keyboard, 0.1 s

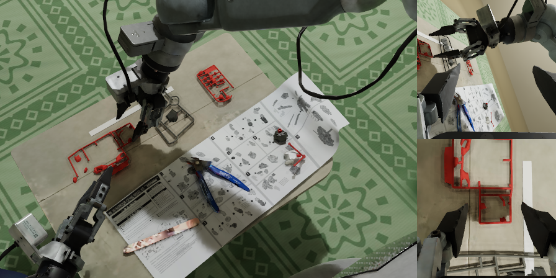R -154 918 494, -41 87 -27, -56 0 83, 55. L -162 773 326, 30 12 95, 48 -88 -4, 74. Camera 950, 0 89 45, 100 0 0

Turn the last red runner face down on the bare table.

R> d8 r10 w5 L> d1 r2 w1 x1
